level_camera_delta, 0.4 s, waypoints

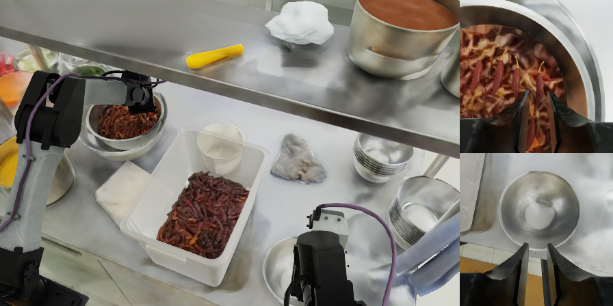R 149 666 244, 11 69 72, 99 0 -16, 21. L -267 780 809, -11 69 71, 99 0 15, 21. Camera 872, 0 78 63, 100 0 0

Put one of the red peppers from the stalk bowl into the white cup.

R500500500500500500501 L502515500497503501501
